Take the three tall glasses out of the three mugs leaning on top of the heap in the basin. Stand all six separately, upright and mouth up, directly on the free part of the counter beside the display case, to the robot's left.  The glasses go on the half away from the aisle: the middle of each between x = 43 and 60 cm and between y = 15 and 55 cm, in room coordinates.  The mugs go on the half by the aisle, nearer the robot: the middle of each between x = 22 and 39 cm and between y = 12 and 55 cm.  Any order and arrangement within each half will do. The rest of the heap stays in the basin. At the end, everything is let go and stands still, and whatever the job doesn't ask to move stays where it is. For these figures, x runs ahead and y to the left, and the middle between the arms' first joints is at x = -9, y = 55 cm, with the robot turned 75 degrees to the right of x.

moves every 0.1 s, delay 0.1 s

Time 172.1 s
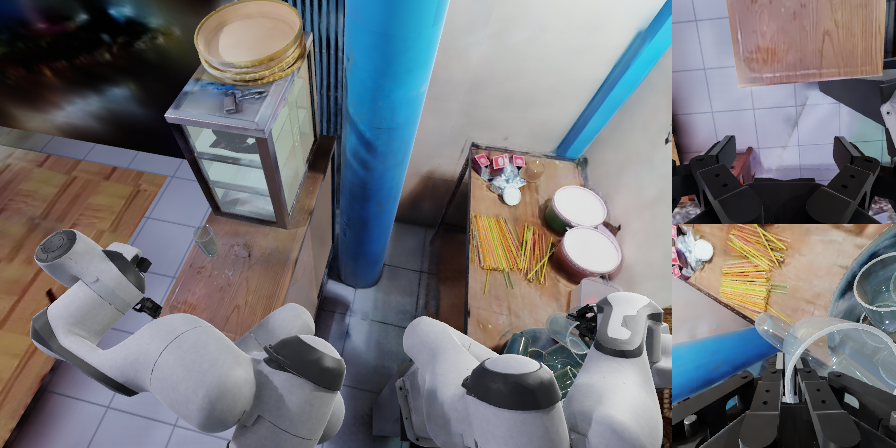C557 R657739331491582556512557419006e561638257 L381718331498600502595502469085e483639266

hold
hold
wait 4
R495500504499499500494
R490500508498498500494
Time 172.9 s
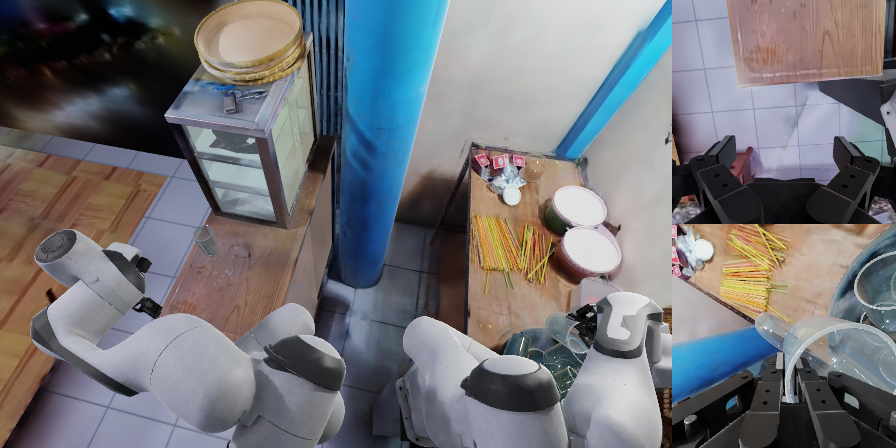C557 R656738332491582556513557419006e560638257 L381718331498600502595502469085e483639266

R477500519496496500494
R469500527494494501494
R456500536491492501494
R450500539490490501494
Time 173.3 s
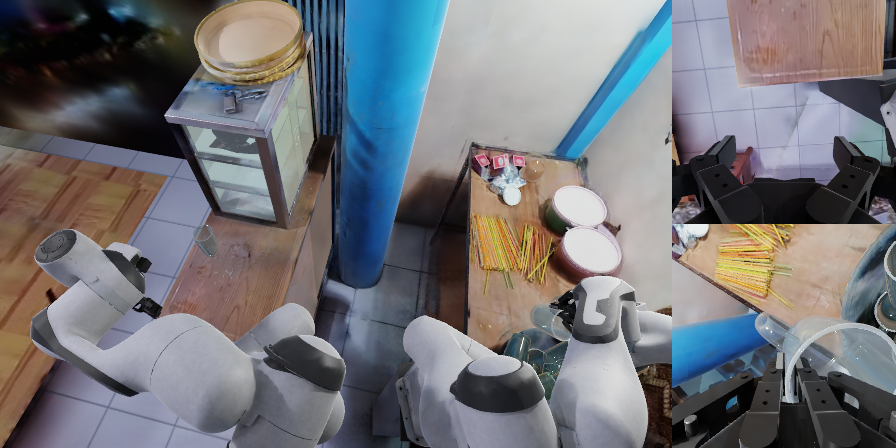C557 R646738341485586549519551416006e558638257 L381718331498600502595502469085e483639266

R445500539491490500494
R444500537492490500494
R443501533492490499494
R441501532492489499494
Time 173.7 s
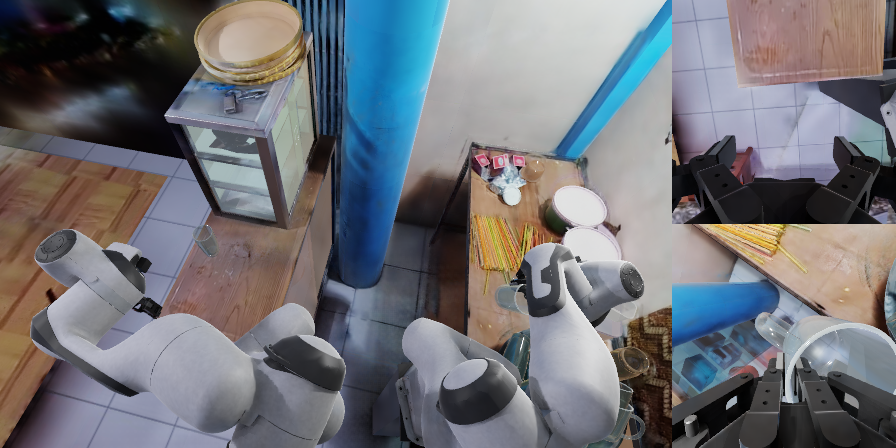C557 R622739357478592534532539414006e557638257 L381718331498600502595502469085e483639266

R440502529492489498494
R438503527493489498494
R437503524494490498494
R436504522494490497494
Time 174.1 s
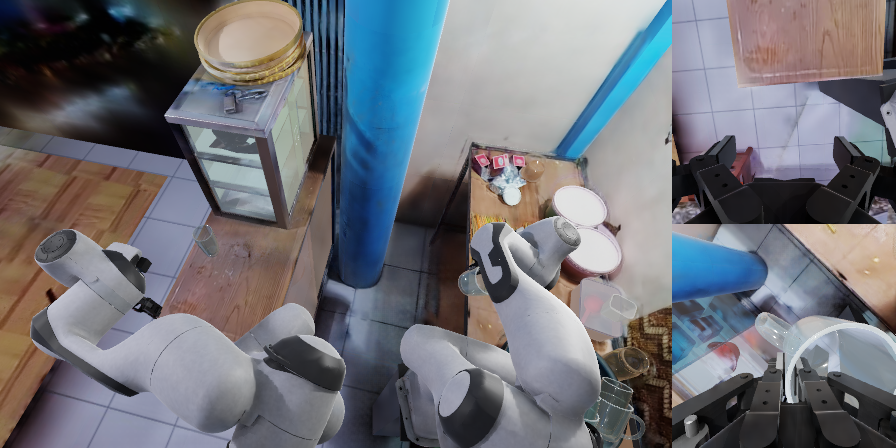C557 R596740369477595519548528417006e561637258 L381718331498600502595502469085e483639266

R436505520494489496494
R434505519494490497494
R435504517495491497494
R435503515496491496494
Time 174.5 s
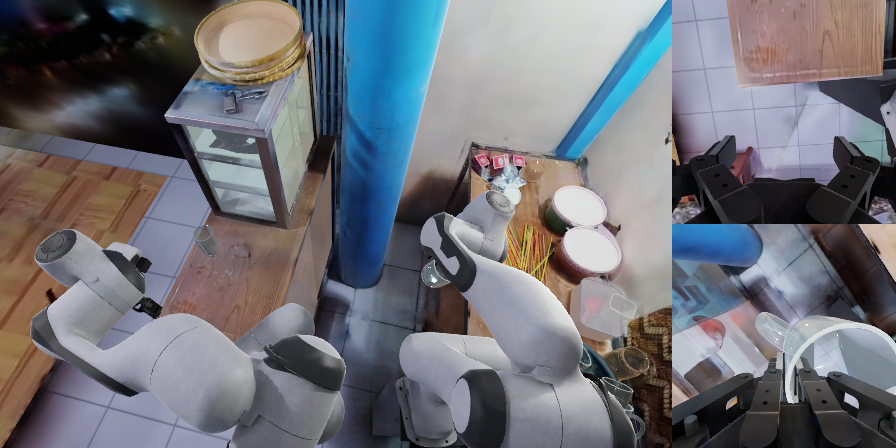C557 R569742377480598506562518424006e567634265 L381718331498600502595502469085e483639266

R433503512497492496494
R432504510497492497494
R433504507497493497494
R432503506498494496494
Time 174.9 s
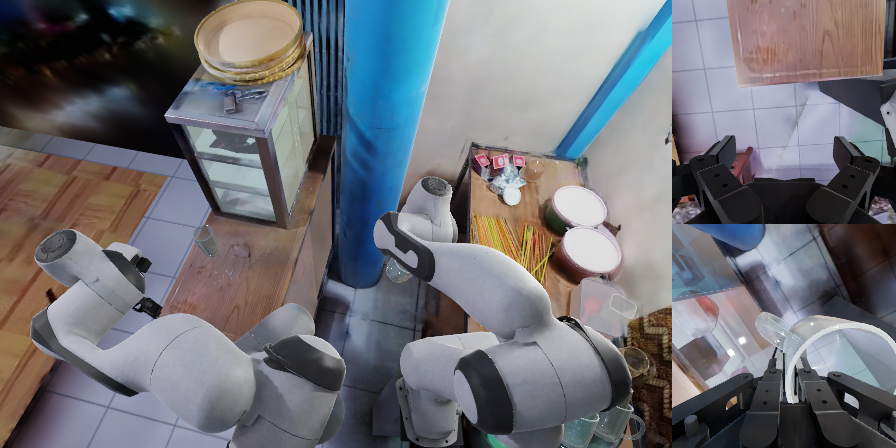C557 R541744382486599499573510432006e567629276 L381718331498600502595502469085e483639266

R431502503499495496494
R432502501499495496494
R434503501499496496494
R433503502499497497494
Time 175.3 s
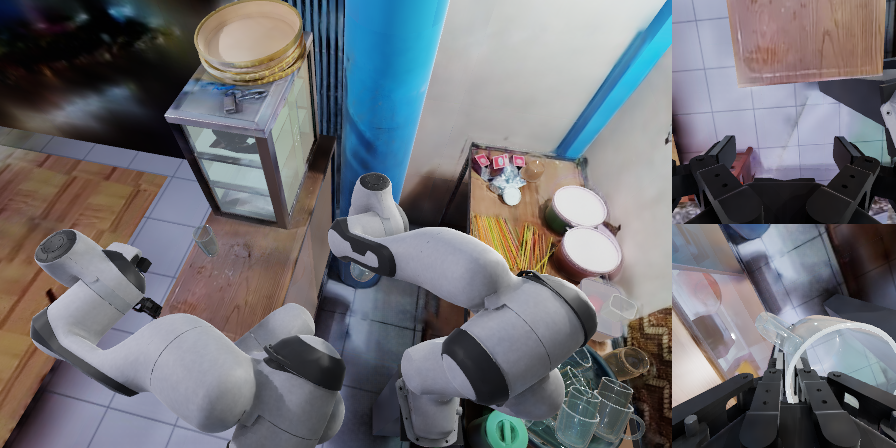C557 R512745383492600497578504438006e563627290 L381718331498600502595502469085e483639266

R431503502499498497494
R432503501499499497494
R432503501499499497494
R433503501499500497494
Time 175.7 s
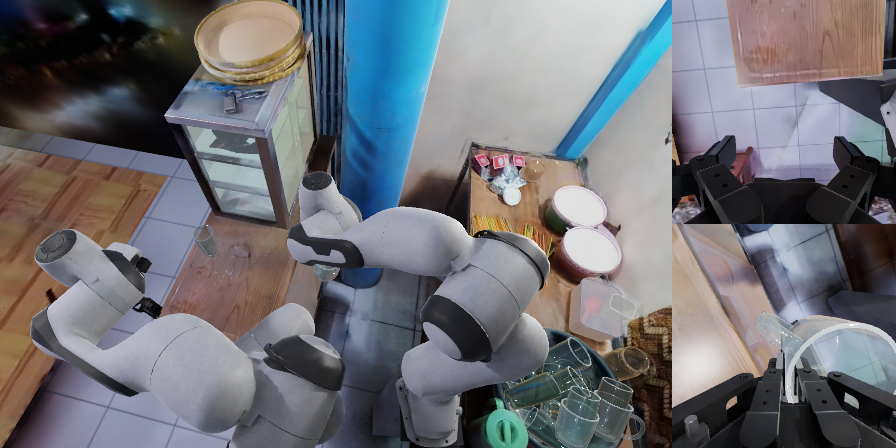C557 R483746383497600496580500440006e555628307 L381718331498600502595502469085e483639266

R432503501499502497494
R432503501500502497494
R431503501500503497494
R432503500500504497494
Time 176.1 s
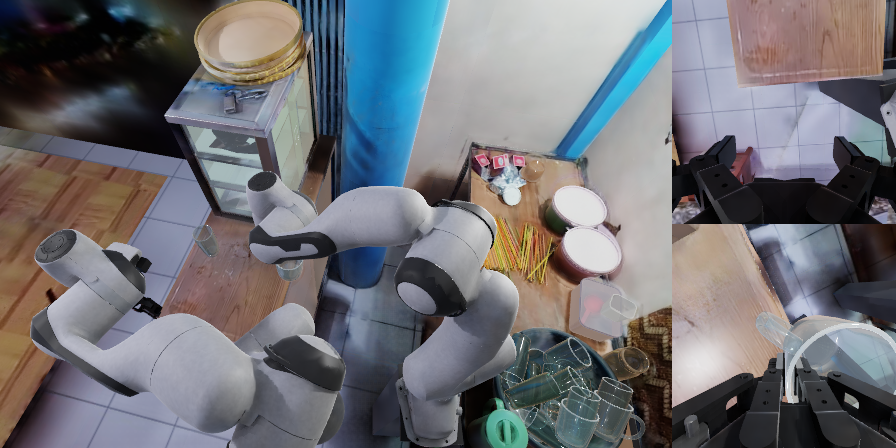C557 R454747384500600496579497438006e544635326 L381718331498600502595502469085e483639266

R433505501499503497494
R434507502500503497494
R447520502500503498494
R458532501500502498494
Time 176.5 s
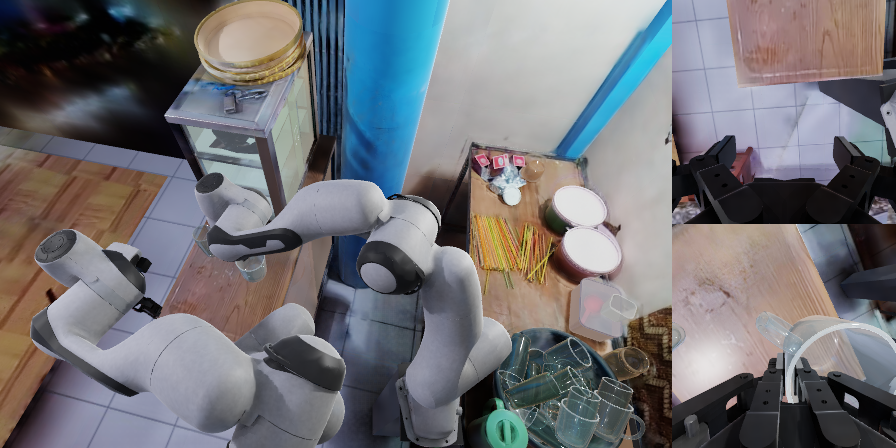C557 R427749384503600495575495434006e529649339 L381718331498600502595502469085e483639266

R479547502
R489554503
R497554501
R499550500
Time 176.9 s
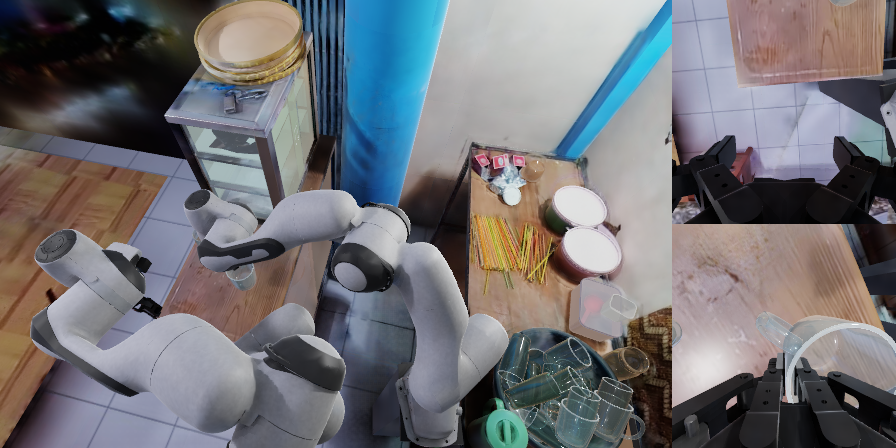C557 R418769385505600495574493433006e519662345 L381718331498600502595502469085e483639266

R499536499
R499525500
R499514500
R499511500
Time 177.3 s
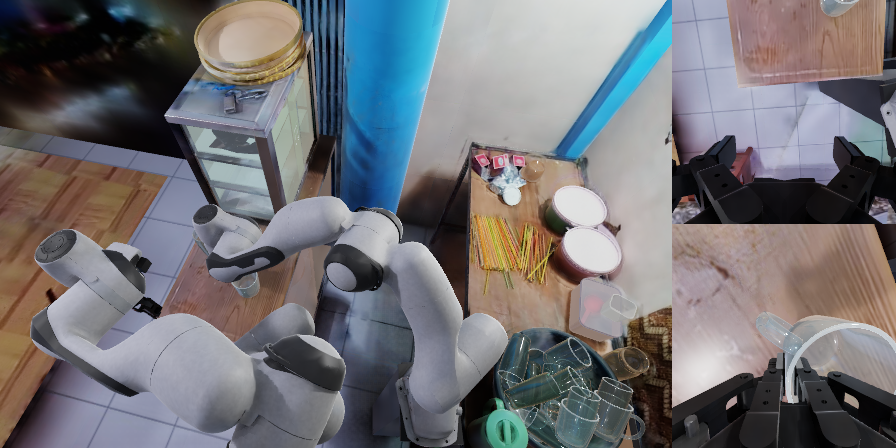C557 R418782385504600495574493433006e516668347 L381718331498600502595502469085e483639266

R499508499
R499507499
R499507499
R499507499
R499506499
R499506499
R500506499
R500506499
R500503500500500500518
R500500500500500500518
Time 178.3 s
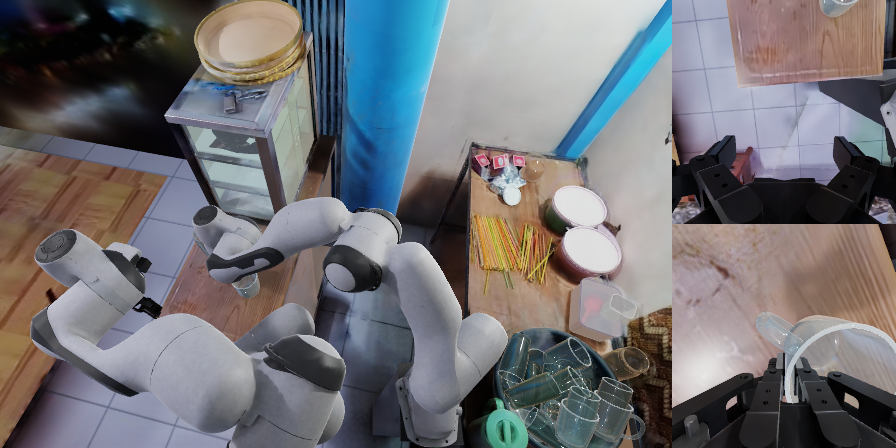C557 R418783385504600495574494433007e515669347 L381718331498600502595502469085e483639266

R500499500500500500516
R500499499500500500507
R500493499
R501487499
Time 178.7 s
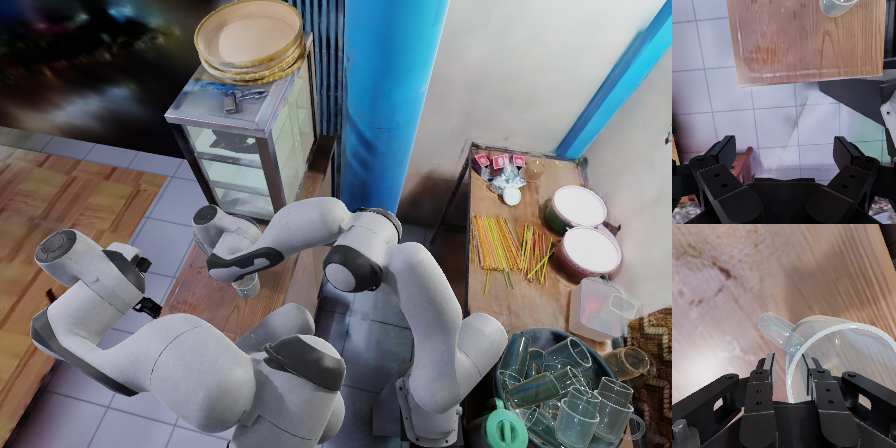C557 R418783385504600496574494433023e515669347 L381718331498600502595502469085e483639266

R501469499
R501457499
R510449499499501499500
R519449500499502499500
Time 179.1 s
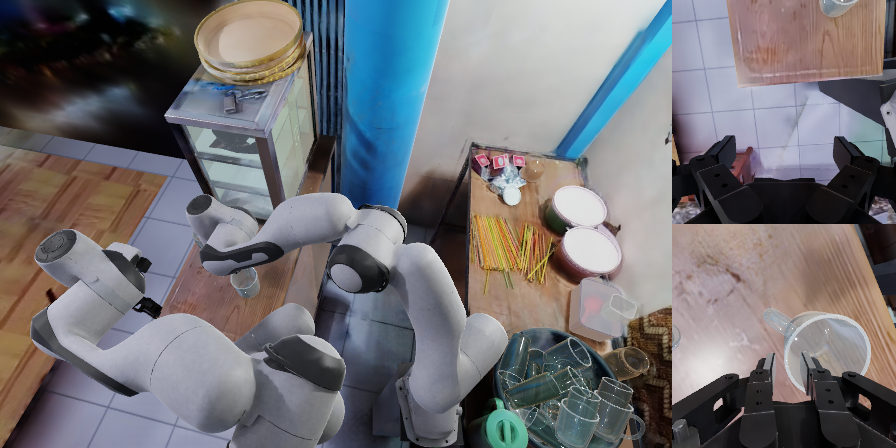C557 R418768385504600496573494432023e519661344 L381718331498600502595502469085e483639266

R539463500499505500500
R553476499500507500500
R567491498500508500540
R568496497501508501540
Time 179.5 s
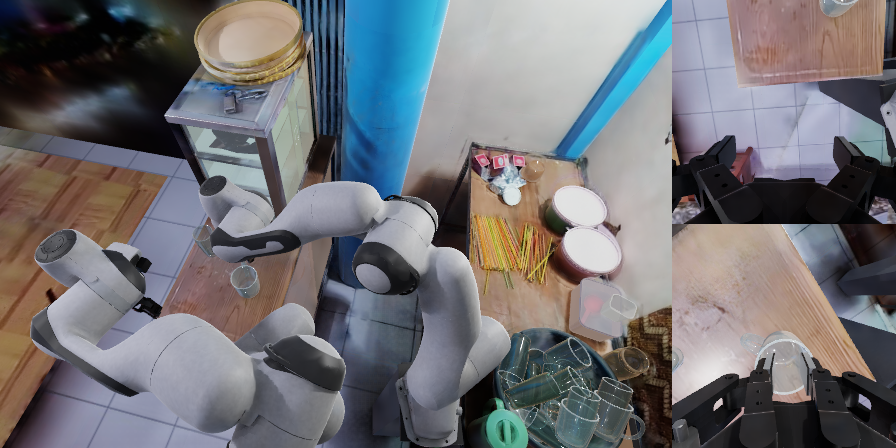C557 R435753386505600496567494426025e531647337 L381718331498600502595502469085e483639266

R569498497501508501540
R569497497501509501540
R568496498500510500540
R568496499500510500530
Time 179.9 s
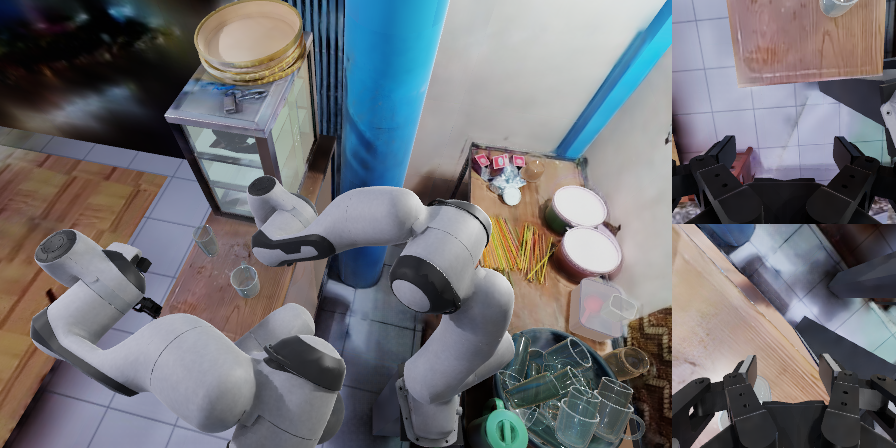C557 R464751385504600497556495417059e546634323 L381718331498600502595502469085e483639266

R568497499501511500521
R568497498501513500511
R568496498501514500500
R567496499500514500500
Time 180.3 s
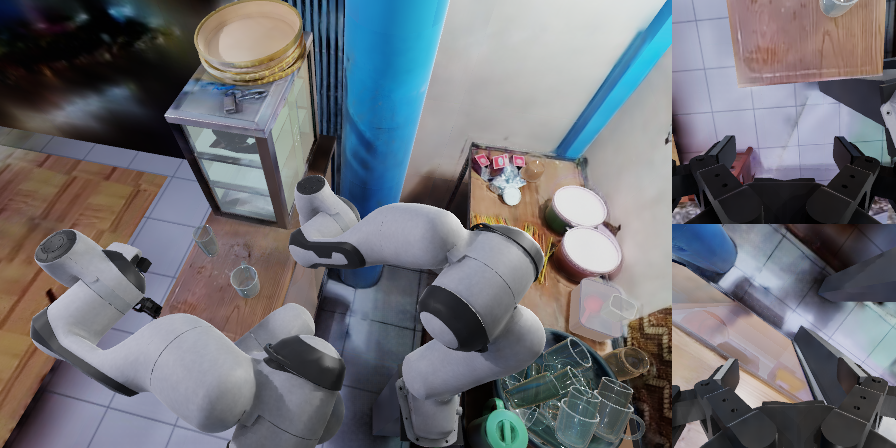C557 R494749385505600497538496408085e556628306 L381718331498600502595502469085e483639266

R568497500501515499500
R568497499501516499500
R567495498500517498500
R567495496500518498500
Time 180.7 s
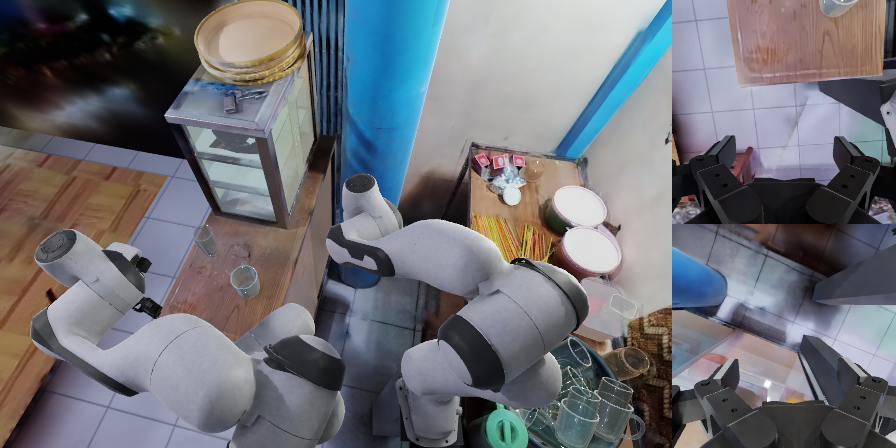C557 R523747384506600497514497401085e563627291 L381718331498600502595502469085e483639266

R567495495500518498500
R568495493500519498500
R568494490500520498500
R567493490500520498500
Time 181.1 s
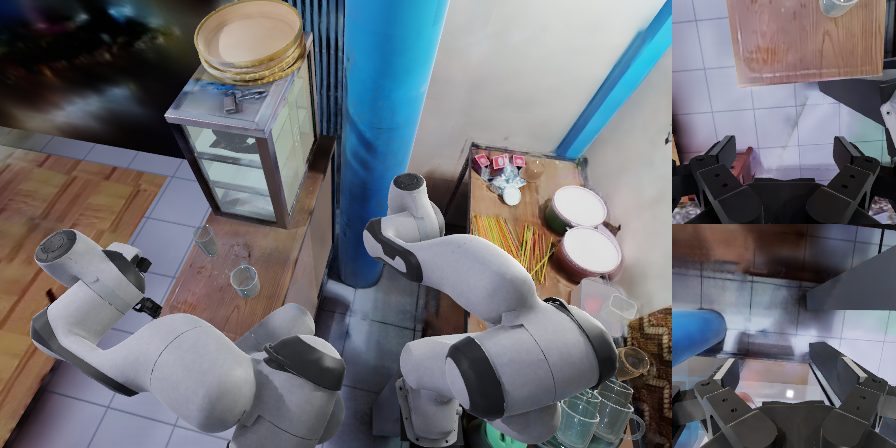C557 R552745381508600495484497401085e565629279 L381718331498600502595502469085e483639266

R566493486499521497500
R565493485498521497500
R564492483498522497500
R565492481499523498500
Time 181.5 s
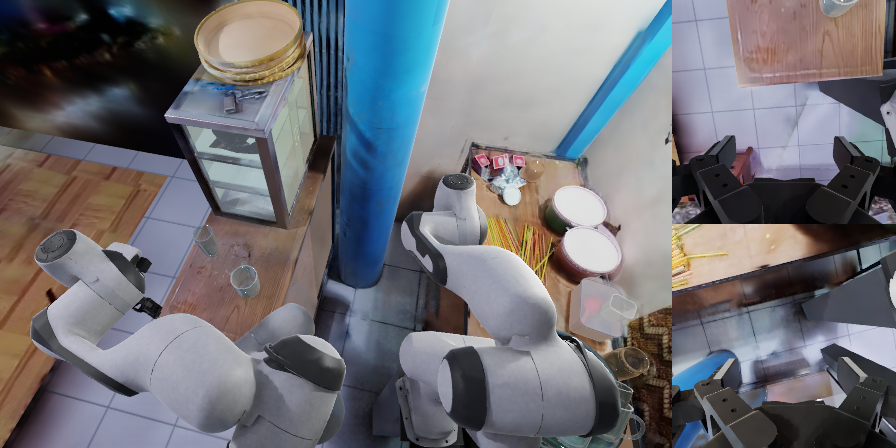C557 R580741375510599491452497412085e562631272 L381718331498600502595502469085e483639266

R564492478498522497500
R563493477498522497500
R561495475497522498500
R561497473497521499500
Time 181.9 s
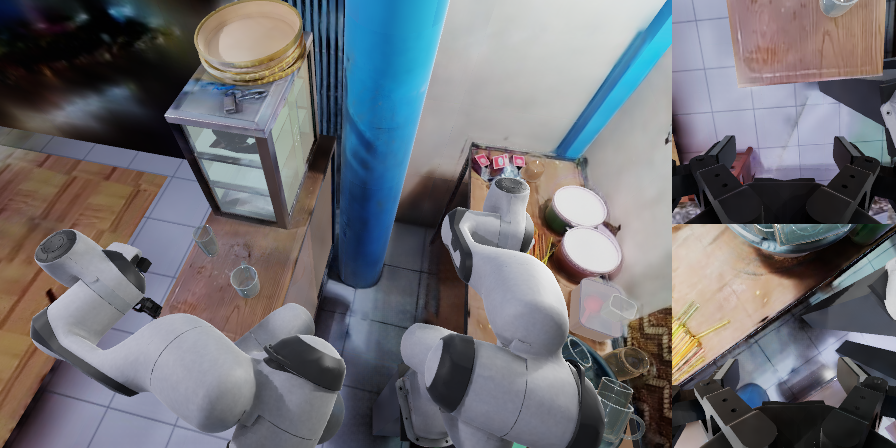C557 R608738365510598485424498435085e558631272 L381718331498600502595502469085e483639266

R560499469496521498500
R559500468496520498500
R557502465496519499500
R556502463496519499500
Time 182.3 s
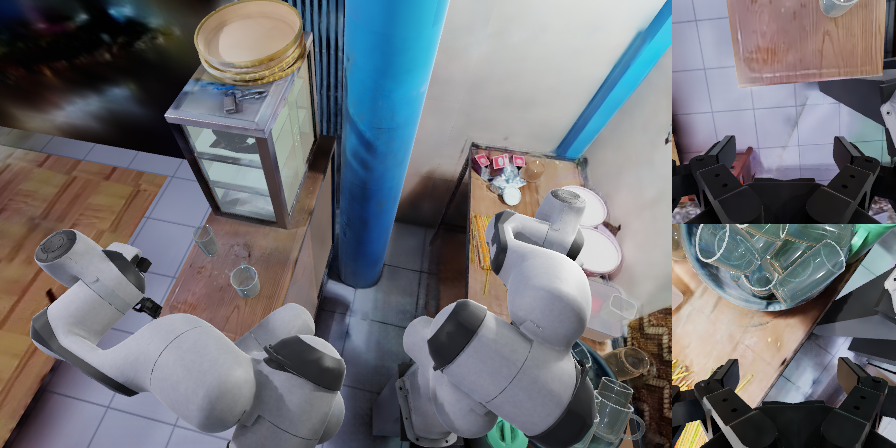C557 R633737350506597478407497463085e559629279 L381718331498600502595502469085e483639266

R554504460495519499500
R552505460495518499500
R553507459495517500500
R553507459495517500500
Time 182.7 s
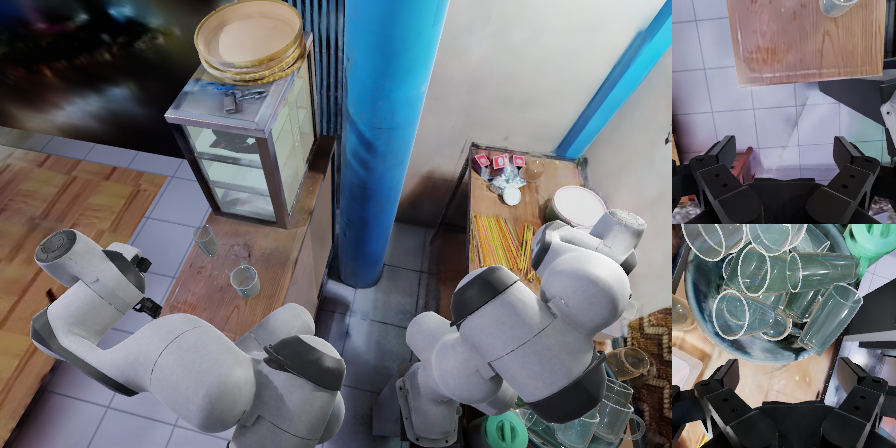C557 R656739332500596470400498492085e567627289 L381718331498600502595502469085e483639266

R553506459496518500500
R553506460496518499500
R549507462496516500500
R545510464496515500500
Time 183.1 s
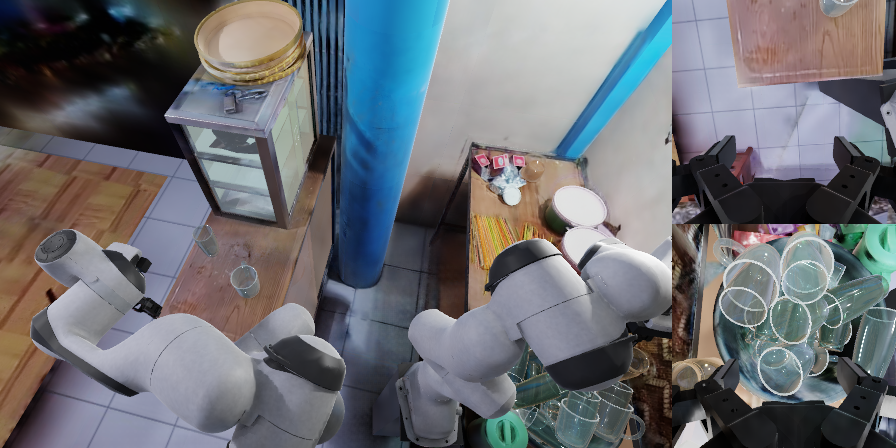C557 R678741313493594465402499519085e581628299 L381718331498600502595502469085e483639266

R530520472497510501500
R517529478499506501500
R503528489
R500519494
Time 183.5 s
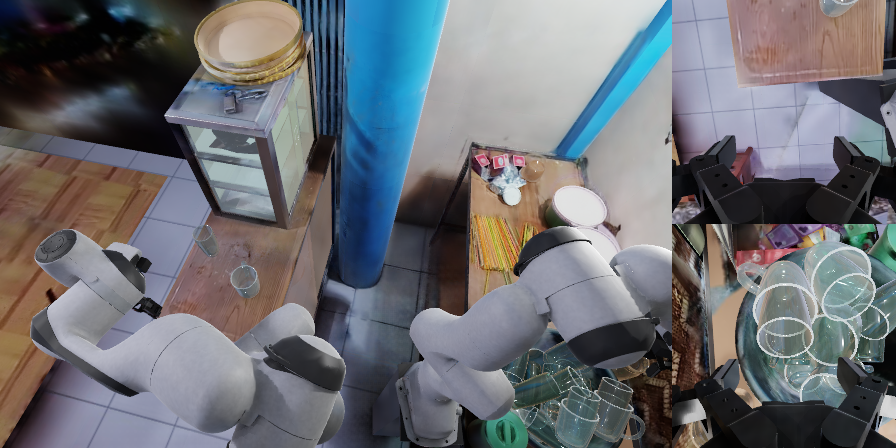C557 R689751301487592463406500533085e594631306 L381718331498600502595502469085e483639266

R498506499
hold
hold
hold
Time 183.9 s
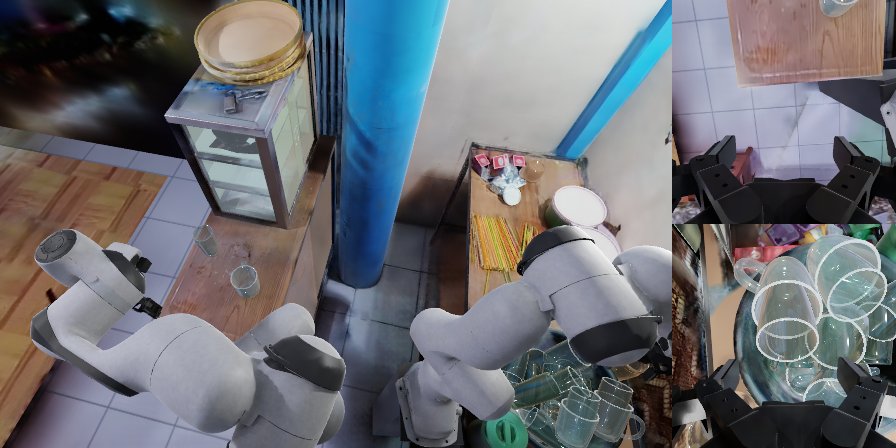C557 R688753300487592463406500533085e596632307 L381718331498600502595502469085e483639266

R498504497
R497508493
R495518486500501500500
R494524481
R494525481
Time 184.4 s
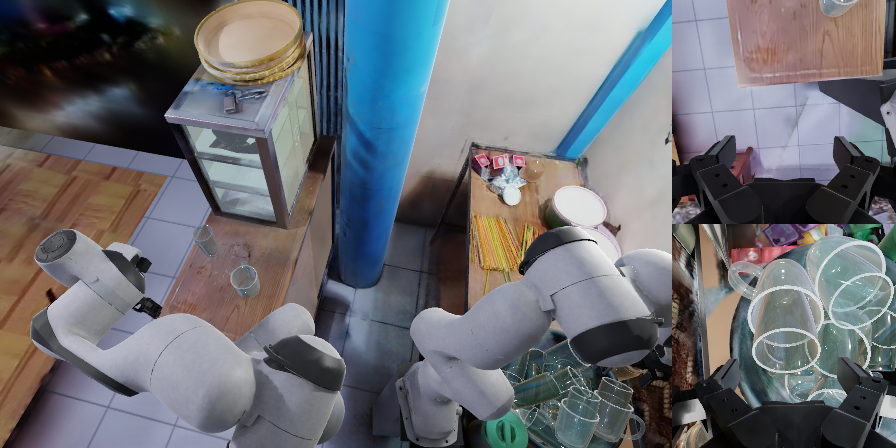C557 R687758296486592464406499534085e597632307 L381718331498600502595502469085e483639266

R495522485
R497514490
R499510493
R500503497499499500460
